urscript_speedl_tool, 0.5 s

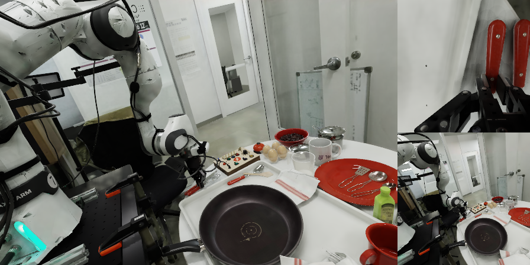R -136 520 743, 0 100 -2, -58 1 81, 15. Camera 548, -10 34 93, 96 27 0

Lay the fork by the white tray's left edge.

speedl(in_tool([-0.001, -0.001, 0.006, 0.00, 0.00, 0.00]), a=5)
rq_move(255)
